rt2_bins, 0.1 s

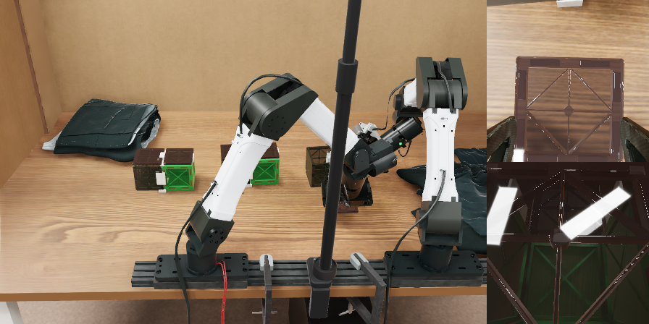R 380 -158 43, -5 75 -66, 100 9 2, 78. L 238 -96 19, 48 -2 -88, 0 -100 2, 74. Camera -862 171 862, 84 -1 -54, -1 -100 0

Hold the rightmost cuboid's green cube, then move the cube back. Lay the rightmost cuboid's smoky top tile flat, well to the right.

0 128 128 128 128 128 128 65 128 128 128 129 128 128 64
